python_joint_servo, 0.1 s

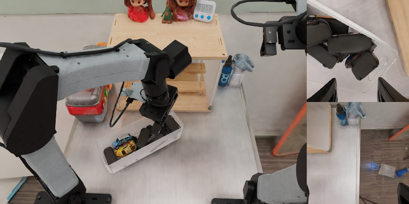R joints -12 77 99 -85 -5 -11, 271 -271 319, 47 0 -88, 1 -100 1, 98. L joints -44 93 70 -56 1 -109, 233 2 110, 12 -13 -98, 89 -41 17, 45. Camera -158 1 661, 62 4 -78, 4 -100 -2
right.servo_j([-0.210, 1.336, 1.727, -1.484, -0.094, -0.198])
right.gripper.move(0.098)
left.servo_j([-0.770, 1.625, 1.214, -0.977, 0.010, -1.901])
left.gripper.move(0.045)

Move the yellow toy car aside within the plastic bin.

left.servo_j([-0.750, 1.507, 1.152, -1.040, 0.007, -1.772])
left.gripper.move(0.051)
